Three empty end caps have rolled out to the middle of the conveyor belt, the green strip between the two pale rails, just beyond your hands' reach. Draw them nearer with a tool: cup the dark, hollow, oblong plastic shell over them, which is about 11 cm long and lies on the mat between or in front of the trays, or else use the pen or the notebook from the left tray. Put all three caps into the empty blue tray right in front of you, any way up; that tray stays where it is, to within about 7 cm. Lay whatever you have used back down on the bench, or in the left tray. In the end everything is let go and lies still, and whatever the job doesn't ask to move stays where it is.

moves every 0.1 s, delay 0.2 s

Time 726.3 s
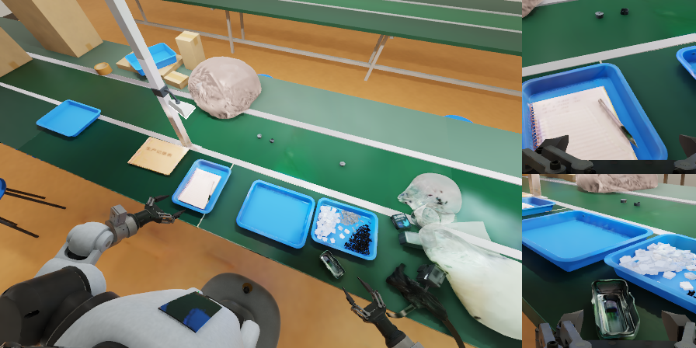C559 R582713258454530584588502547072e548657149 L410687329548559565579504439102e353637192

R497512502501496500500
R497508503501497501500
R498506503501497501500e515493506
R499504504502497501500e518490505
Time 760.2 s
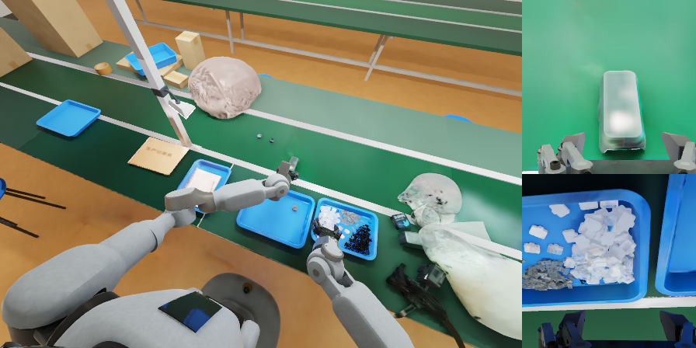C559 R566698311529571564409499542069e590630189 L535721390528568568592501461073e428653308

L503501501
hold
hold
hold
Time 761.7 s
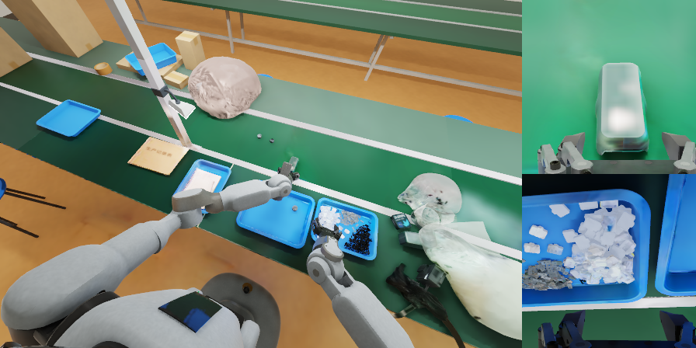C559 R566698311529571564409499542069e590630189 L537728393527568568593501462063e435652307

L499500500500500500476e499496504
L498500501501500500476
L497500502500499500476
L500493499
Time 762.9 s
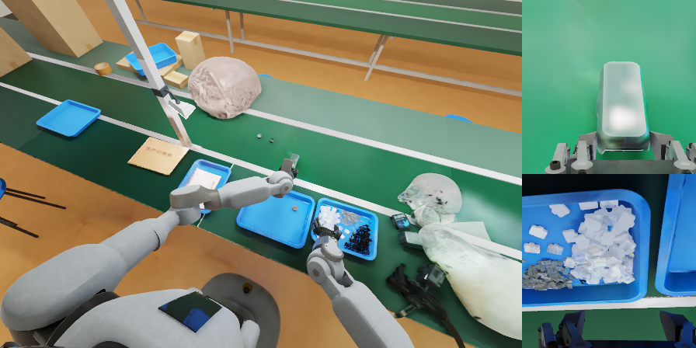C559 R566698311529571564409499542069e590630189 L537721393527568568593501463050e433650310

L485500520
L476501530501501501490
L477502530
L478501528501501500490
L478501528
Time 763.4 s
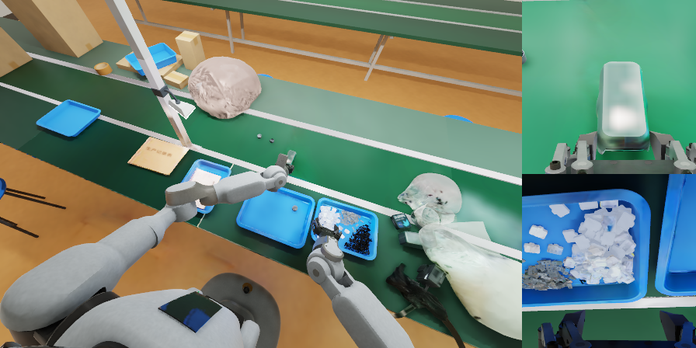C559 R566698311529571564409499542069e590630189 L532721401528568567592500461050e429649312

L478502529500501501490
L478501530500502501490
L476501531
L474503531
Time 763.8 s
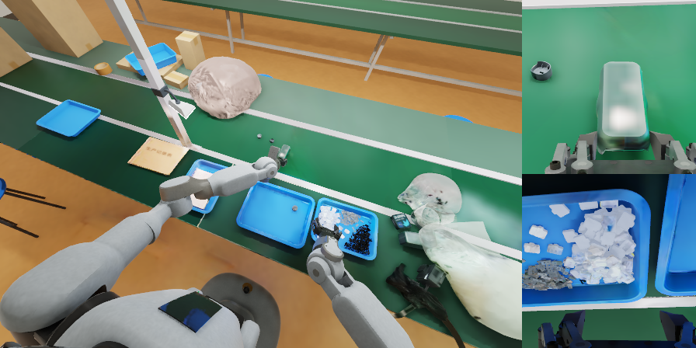C559 R566698311529571564409499542069e590630189 L524721412530568567591500459050e425646315

L476502530500501500490
L475502530
L473502532501501501490
L477502528
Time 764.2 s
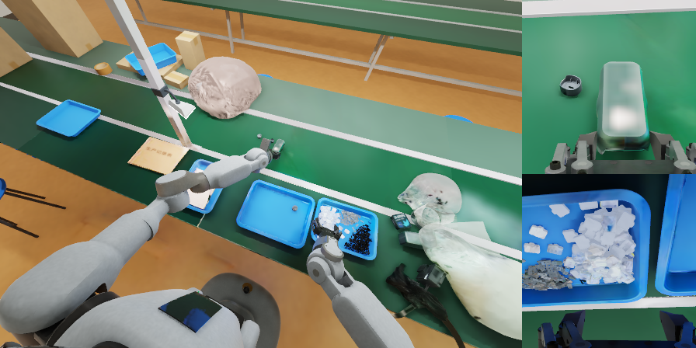C559 R566698311529571564409499542069e590630189 L515722425532568566590499457050e424642318

L479501525
L483501522500501501490
L490509515
L493518510
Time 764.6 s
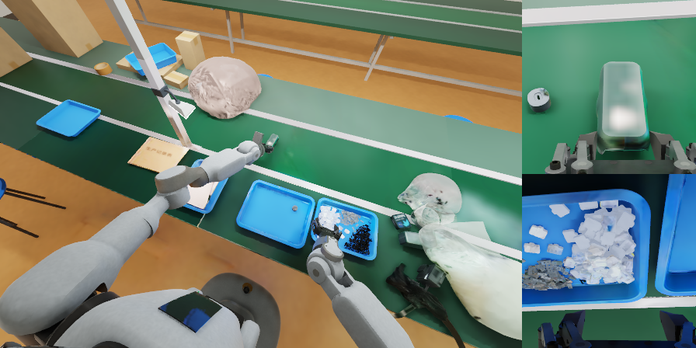C559 R566698311529571564409499542069e590630189 L508723434533568565589500454050e426639319

L492515492
L484504483499499501490
L484498474498500500490
L497495465
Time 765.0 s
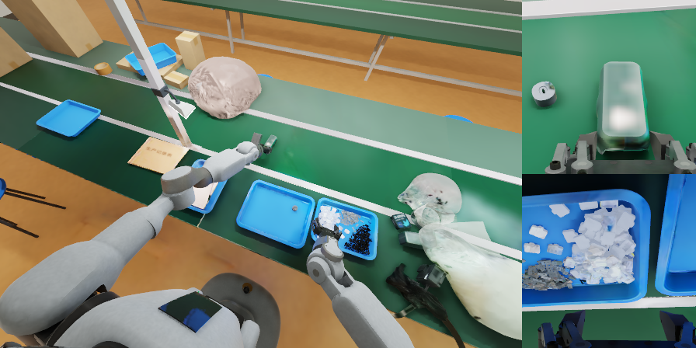C559 R566698311529571564409499542069e590630189 L503727434531569565590501456050e427639319

L498495463498502500490
L493497465
L493496467498502500490
L491498469
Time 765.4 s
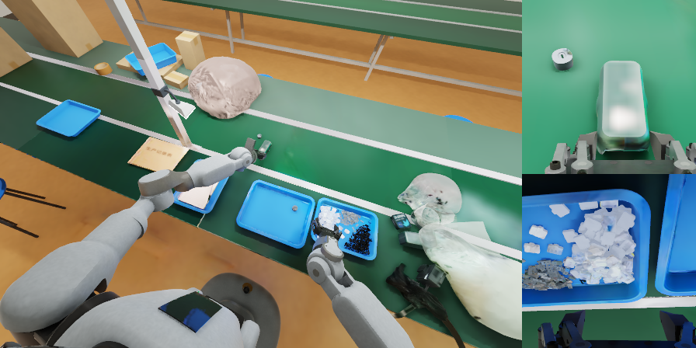C559 R566698311529571564409499542069e590630189 L497727423530571564590502456050e408643318

L495497480
L497498482
L496498483499500500490
L494500485
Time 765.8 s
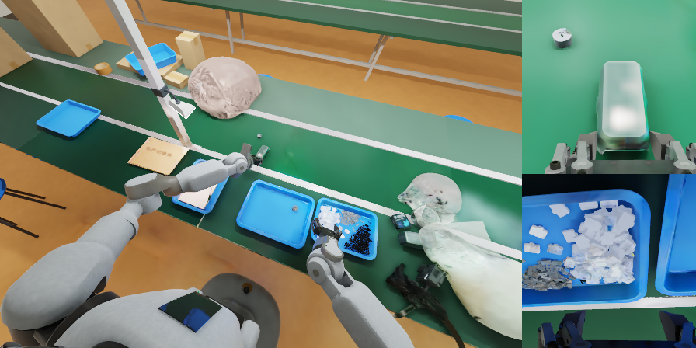C559 R566698311529571564409499542069e590630189 L493726413530572562589501455050e397645316

L499499491
L500490497501500499490e492493503
L501479501503500498490e490490504
L501483502503501499490
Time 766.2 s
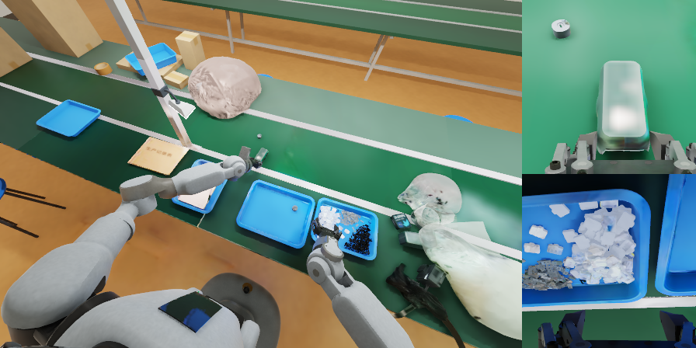C559 R566698311529571564409499542069e590630189 L492725408530573562590500456050e393645315

L502495498
L500501498
hold
hold
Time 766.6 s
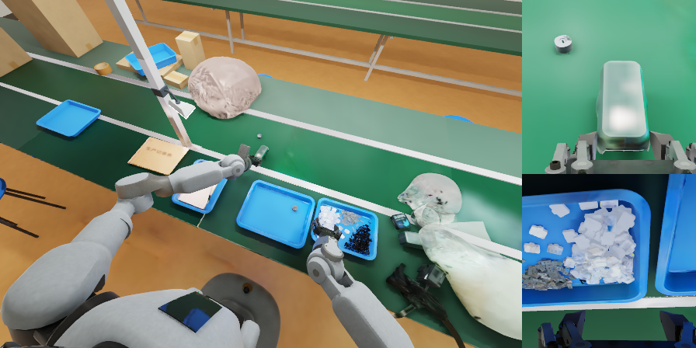C559 R566698311529571564409499542069e590630189 L492720409531571563589501455050e391643316

hold
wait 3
L499501514500499500490
L497501528500498499490
L493502538501496500490
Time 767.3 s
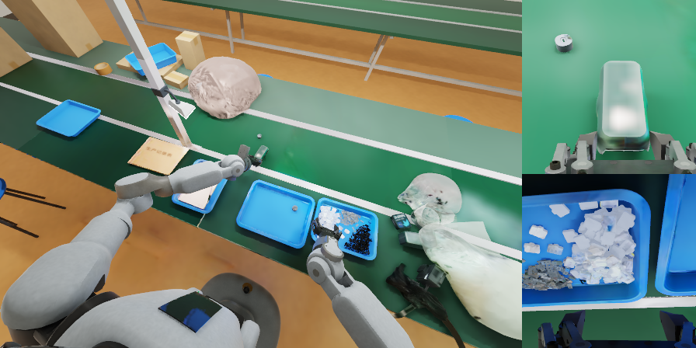C559 R566698311529571564409499542069e590630189 L492721409531571563589501455050e392643317

L491504539501496501490
L493504538500496501490
L492503526500497501490
L492503526500497500490
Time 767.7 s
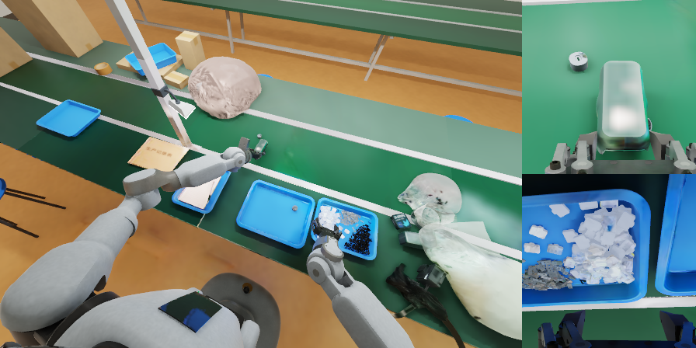C559 R566698311529571564409499542069e590630189 L491721423530570565591500458050e399641319

L493505532500497500490
L493502539501496501490
L490503525500497501490
L489504522500497501490
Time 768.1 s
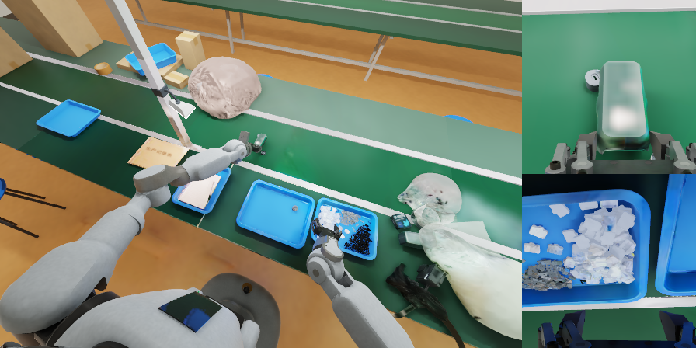C559 R566698311529571564409499542069e590630189 L491721434529570566592500460050e409639321

L491504526
L495510520
L491520512500497501490
L485518493499497502490
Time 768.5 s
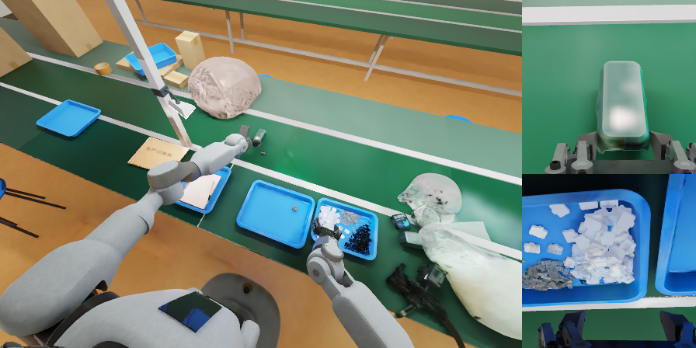C559 R566698311529571564409499542069e590630189 L490722443528569567592500462050e420636322

L481505481499498502490e446513502
L485498471498501500490
L504497461497503499490
L505496461498503499490
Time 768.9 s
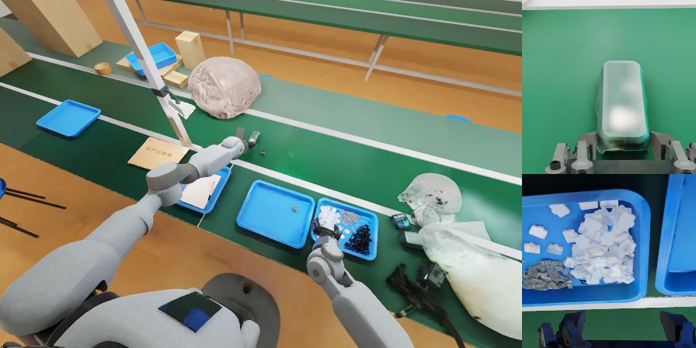C559 R566698311529571564409499542069e590630189 L481727442523571567594502466050e416638321

L496497464498501500490
L493498464
L497497467498502500490
L499498478
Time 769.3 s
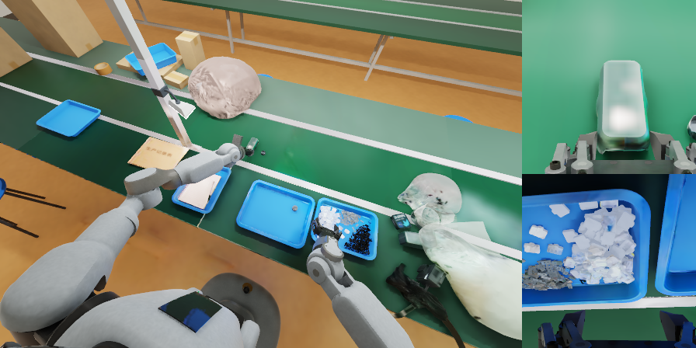C559 R566698311529571564409499542069e590630189 L478726426523573565594501465050e397641318

L498498483
L496499483
L495501484499500500490
L499499491
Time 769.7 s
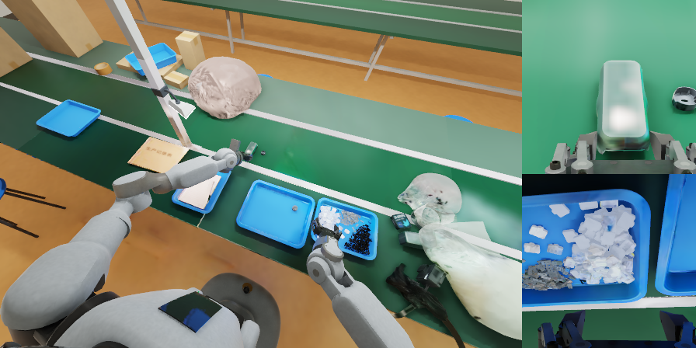C559 R566698311529571564409499542069e590630189 L476726418524574563593501464050e389642316

L500489497501500499490
L500480501503499499490
L501485502e494493503
L503495499e498495503
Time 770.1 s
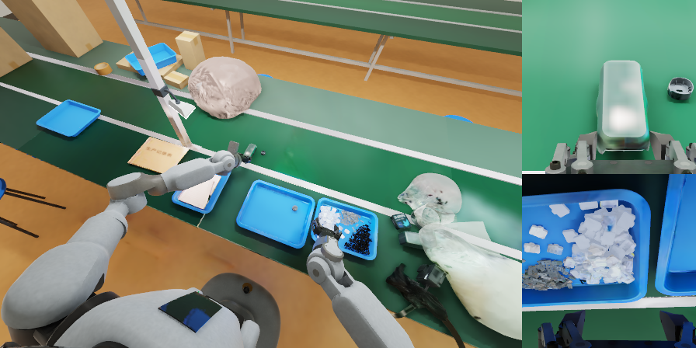C559 R566698311529571564409499542069e590630189 L476723416524573564593501464050e386642315

hold
hold
hold
hold
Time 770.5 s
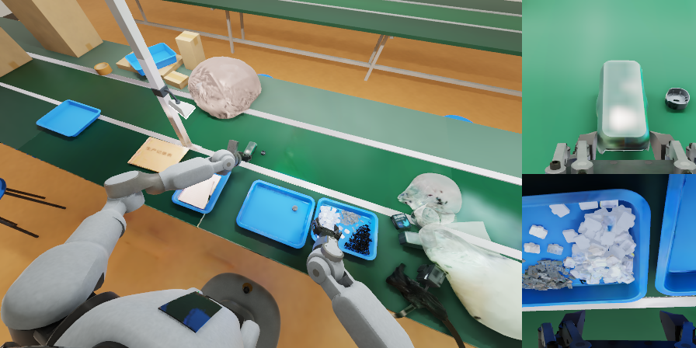C559 R566698311529571564409499542069e590630189 L476720416525572565593500464050e384640316

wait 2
L498491491
L496482481
L497483470
L499488464
L499492462
L499494463
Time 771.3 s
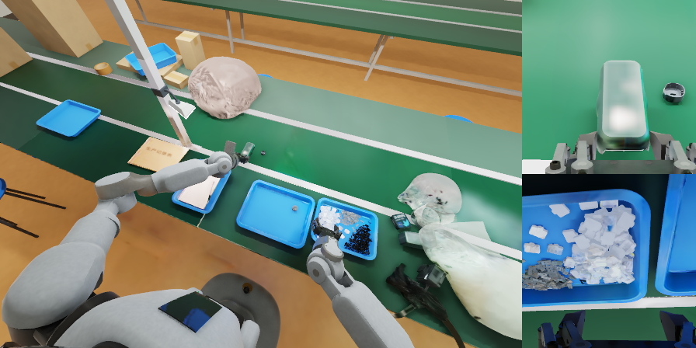C559 R566698311529571564409499542069e590630189 L473715408523572565594501465050e378639314

L499497462
L498499461501501499490
L499499476
L499501475
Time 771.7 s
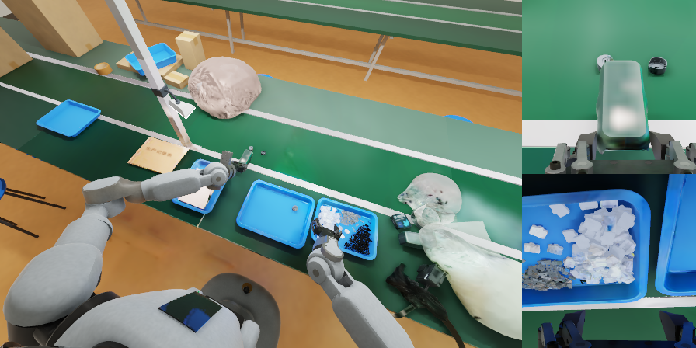C559 R566698311529571564409499542069e590630189 L472713394524572566594501465050e371639310

L495499470
L495501462
L499500475e493507490
L499502475500500500490e494509489
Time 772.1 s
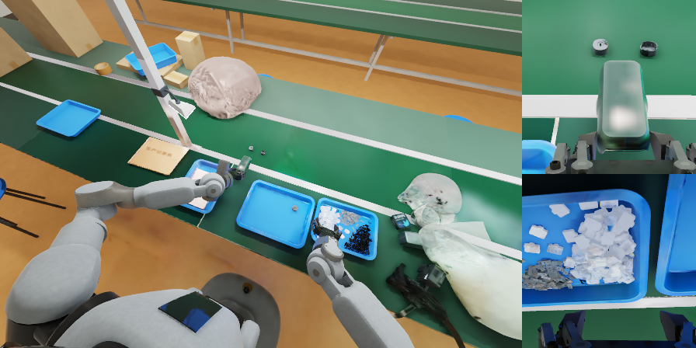C559 R566698311529571564409499542069e590630189 L469713381524571566594501465050e365639306

L496503470
L497505465
L498512478
L501518490
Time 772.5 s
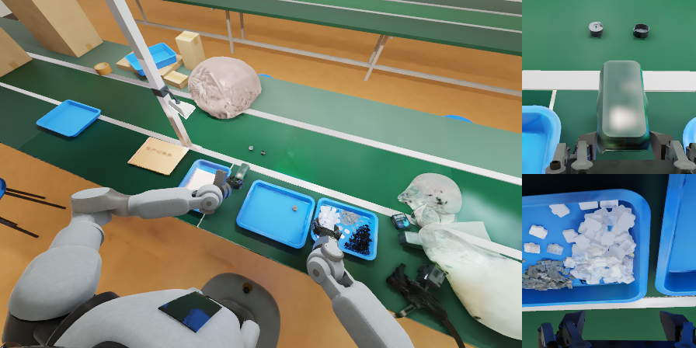C559 R566698311529571564409499542069e590630189 L468714371524571566594501466050e363641303

L501520495
L499516497e501509493
L499513499e501509493
L500511500
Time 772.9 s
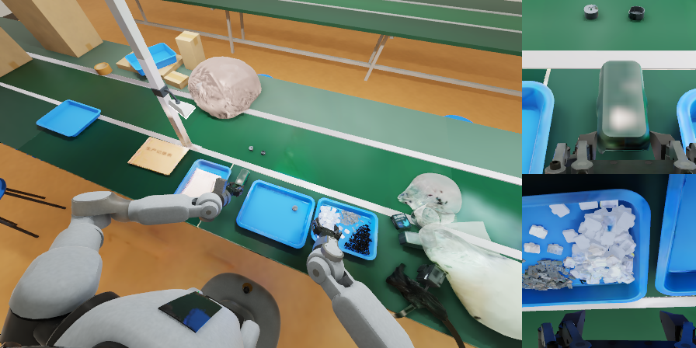C559 R566698311529571564409499542069e590630189 L468720367524571566594501465050e362643301

L500509501
L501507501
L501507500
L501508499
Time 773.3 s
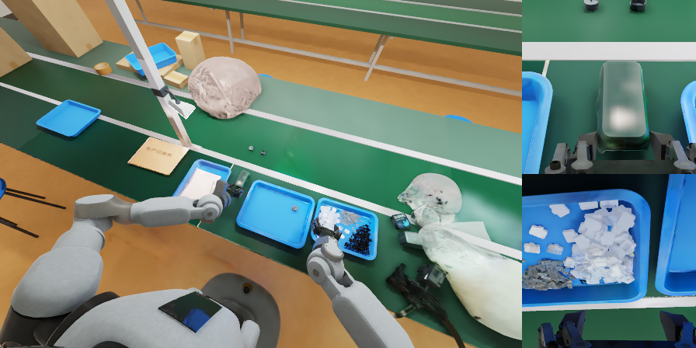C559 R566698311529571564409499542069e590630189 L468723367524571566594501465050e362645299

L500508499
L500508499
L500505499500500499514
L501503499500500499514
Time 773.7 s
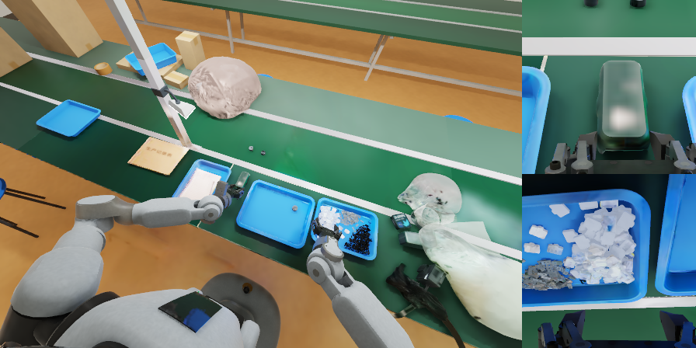C559 R566698311529571564409499542069e590630189 L468726367524571566594501465050e363646299

L500502499500500500512
hold
hold
hold
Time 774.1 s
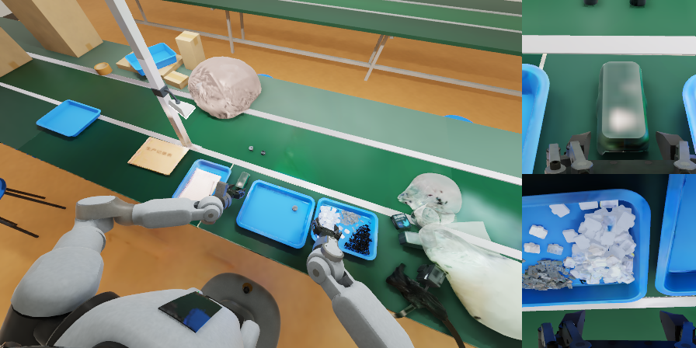C559 R566698311529571564409499542069e590630189 L468726367524571566594500465063e363646299

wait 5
L500486500
L500471501
L505468517501500499491
L509477529500500499491
L507485530500500500494
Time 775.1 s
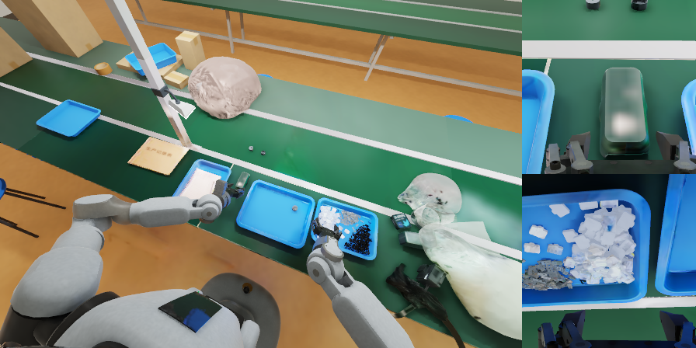C559 R566698311529571564409499542069e590630189 L468719368524571566594501465061e363645300

L507491533e512505505
L508498535499500500500e515507505
L506500538
L502498529
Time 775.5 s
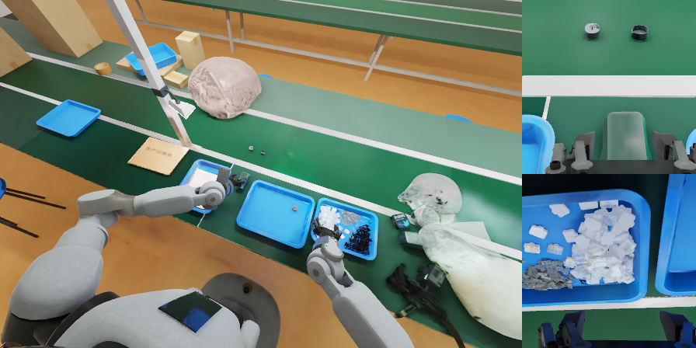C559 R566698311529571564409499542069e590630189 L472717380525572565593501464055e367645303

L503499529499499501500
L507501533
L508500539
L502501528
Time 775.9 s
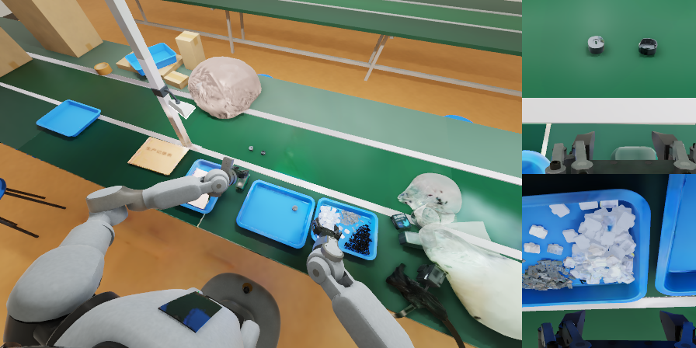C559 R566698311529571564409499542069e590630189 L474717390524573564593501464055e372646306

L502504527499500500500
L505508531
L505508538499500501500
L502507527e517491513
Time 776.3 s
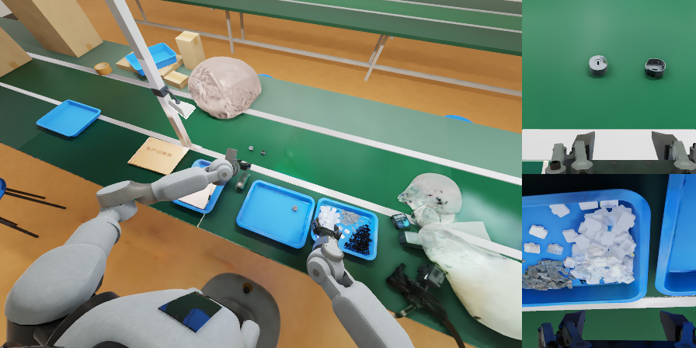C559 R566698311529571564409499542069e590630189 L476718402524573563593500464055e379645310

L501506527e518491513
L503508528
L503507527
L501506523499499501500
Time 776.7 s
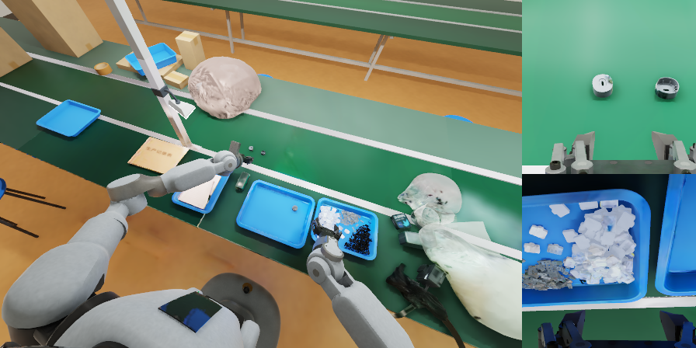C559 R566698311529571564409499542069e590630189 L479722413524574562593500463055e387643315

L500504517
L500502515
L500503512e509491507
L501501511e509490508
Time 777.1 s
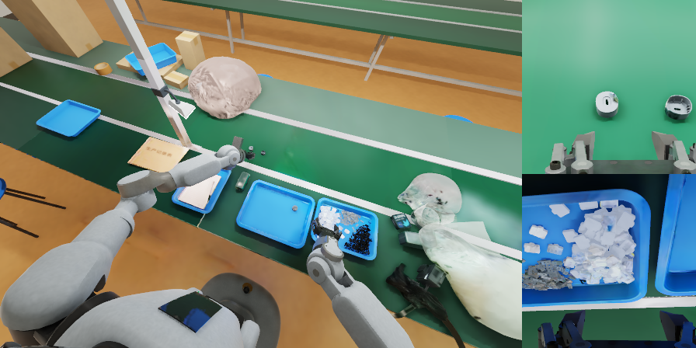C559 R566698311529571564409499542069e590630189 L480724422523575562593501464055e395642318

L501500510
L501500507
L501500506
L502499507
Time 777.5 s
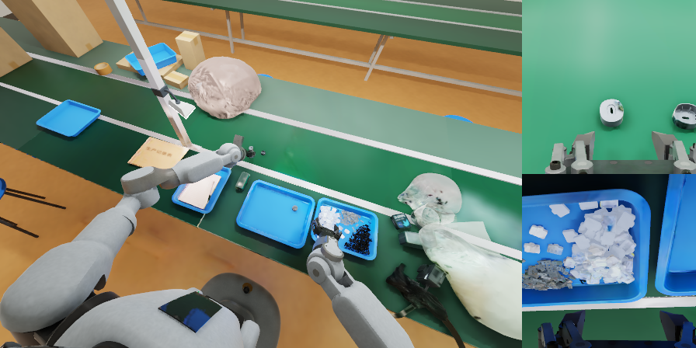C559 R566698311529571564409499542069e590630189 L480726425523575562593501464055e398640320

L501499507
L501499506e506492505
L500499504e504492505
L500498503
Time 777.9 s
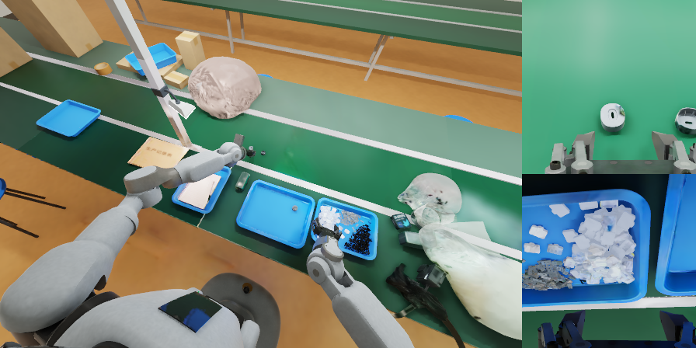C559 R566698311529571564409499542069e590630189 L481726427523575562593501464055e400640320

L500498502
L501497502
L502497501
L502498501
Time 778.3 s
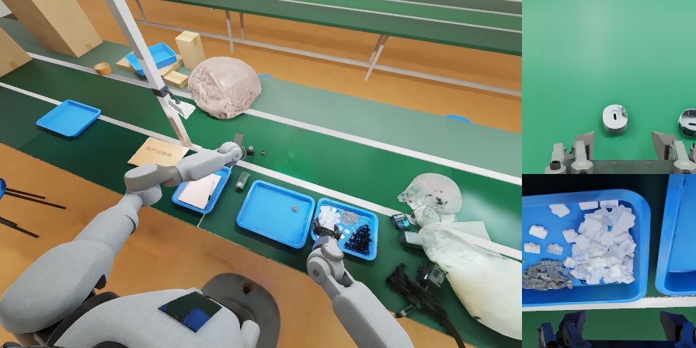C559 R566698311529571564409499542069e590630189 L480726427523575562593501464055e400638321

L501498500
hold
hold
hold
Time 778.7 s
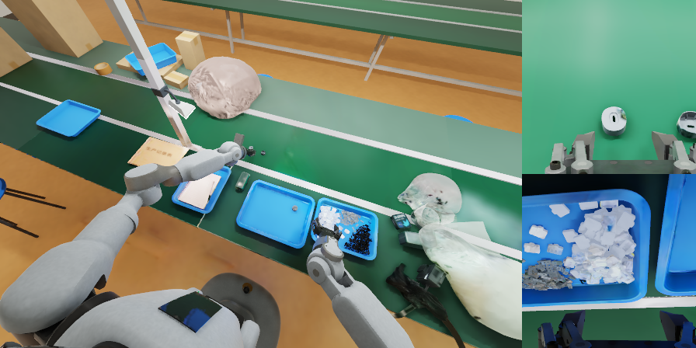C559 R566698311529571564409499542069e590630189 L481726427523575562593501464055e401638321

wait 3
L500503506
L500506512499499500500
L499508513
L497507513
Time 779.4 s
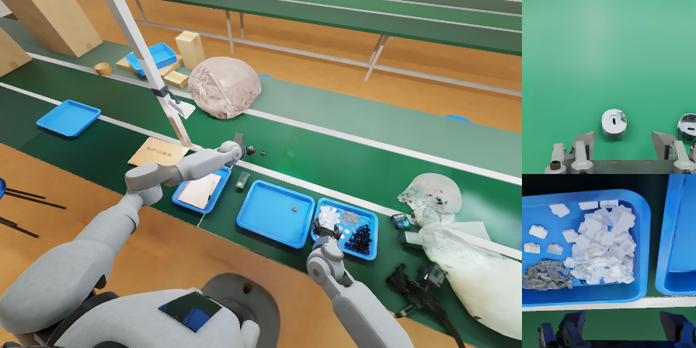C559 R566698311529571564409499542069e590630189 L481726429524575562593500464055e402638321

L496507511
L498505509
L499503504500499500460
L499502502500500500460
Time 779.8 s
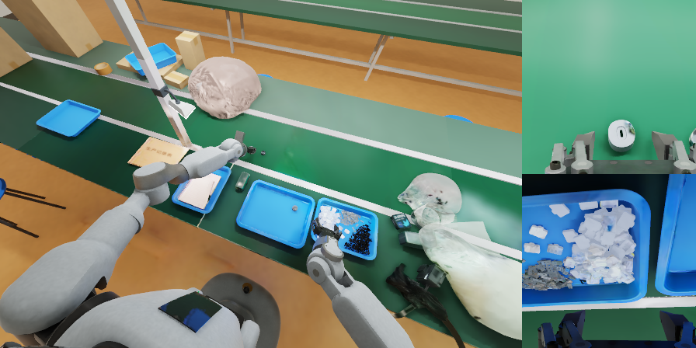C559 R566698311529571564409499542069e590630189 L481729433523575561594500465055e408637322

L500501500500500500460
L500501500500500501476
L501501499500500500477
L502501499500500500477
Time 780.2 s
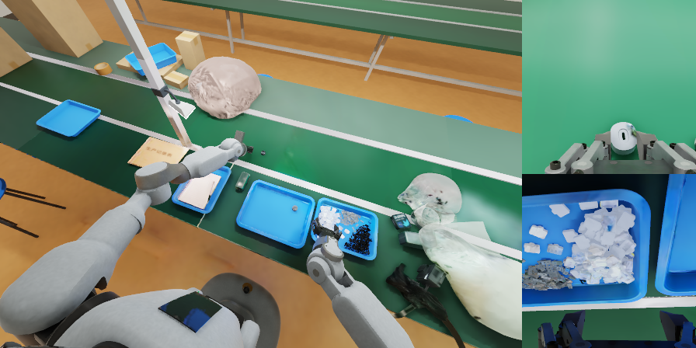C559 R566698311529571564409499542069e590630189 L480729434523575562594500465024e409637322

L500501500500500500477
L502494494
L503486490
L507478484
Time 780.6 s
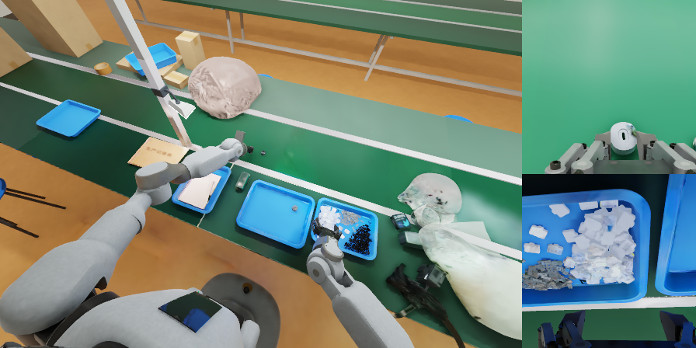C559 R566698311529571564409499542069e590630189 L481729434522575562594501465024e408637322

L510474481
L511477482e483491503
L510481486e488490503
L505489493
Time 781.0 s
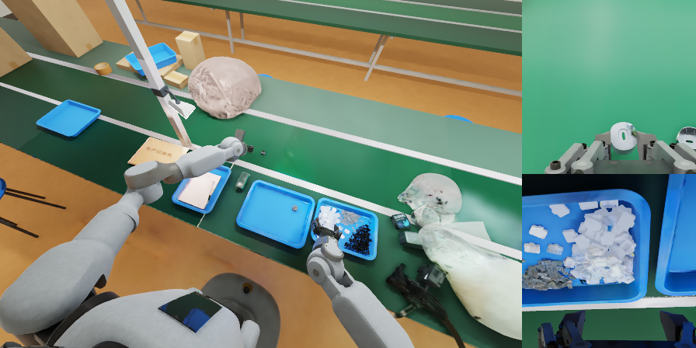C559 R566698311529571564409499542069e590630189 L482721428522576562594501466024e401636322

L502496498
hold
hold
hold
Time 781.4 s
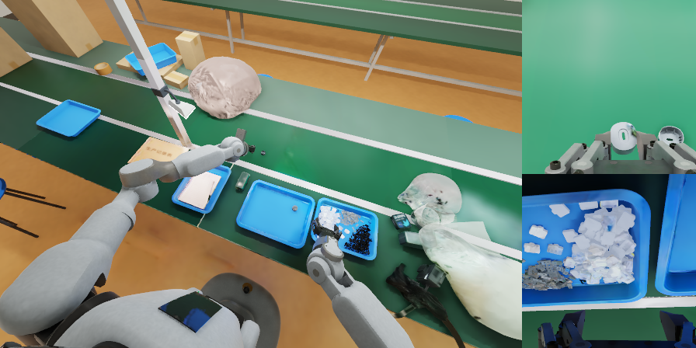C559 R566698311529571564409499542069e590630189 L484717426523575562594500465024e398634323

L503500487500502500490
L508499475500504500490
L515500465500506500490
L518500462500507500490
L516500462500507500490
L515500463500506500490
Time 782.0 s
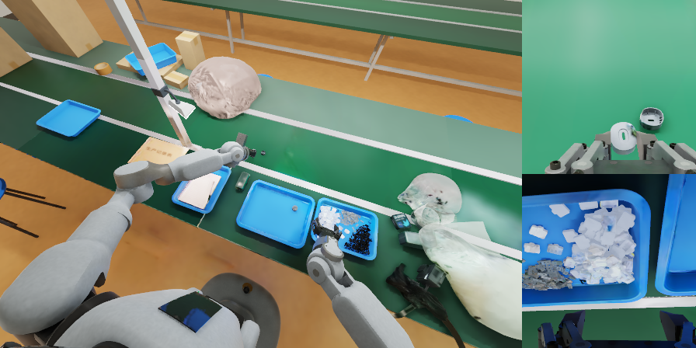C559 R566698311529571564409499542069e590630189 L487716417526575561592501460024e394634322

L515499463500506499490
L516500462499506499490e491497499
L509500477499504500490e495494502
L511498478500505500490
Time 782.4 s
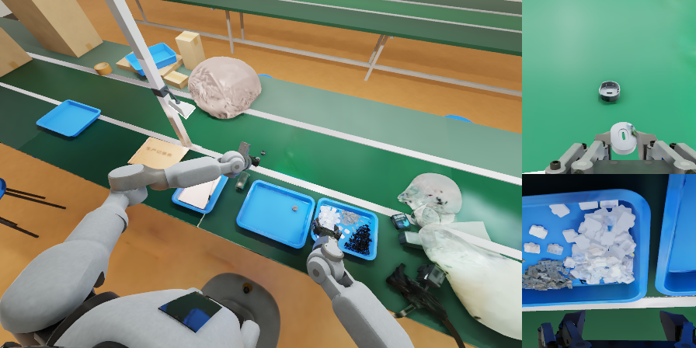C559 R566698311529571564409499542069e590630189 L492717402531575558588501453024e389635320

L511496473501505500490
L514499464500506500490
L510501475500504500490
L508500477500504500490
